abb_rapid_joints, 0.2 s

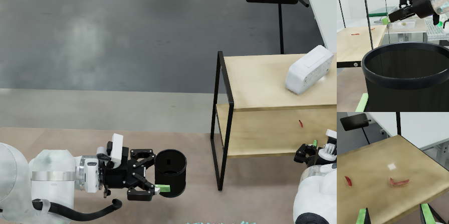R joints 27 -23 -17 -152 -119 142 132, 546 -387 204, 87 -35 -34, -37 -93 0, 56. L joints -23 6 5 -135 -106 102 146, 465 17 181, 4 -100 -2, -100 -4 0, 80. Camera -196 -6 1075, 70 3 -71, 4 -100 0
T_ROB_R: MoveAbsJ [27.5,-22.8,-17.4,-151.7,-118.5,141.7,132.1], vmax, fine, tool0;
T_ROB_R: g_MoveTo 56.3;
T_ROB_L: MoveAbsJ [-22.6,6.3,5.3,-134.9,-105.6,101.7,146.1], vmax, fine, tool0;
T_ROB_L: g_MoveTo 79.9;

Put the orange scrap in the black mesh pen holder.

T_ROB_R: MoveAbsJ [27.4,-20.3,-18.8,-150.2,-122.9,141.8,135.6], vmax, fine, tool0;
T_ROB_R: g_MoveTo 55.7;
T_ROB_L: g_MoveTo 39.6;
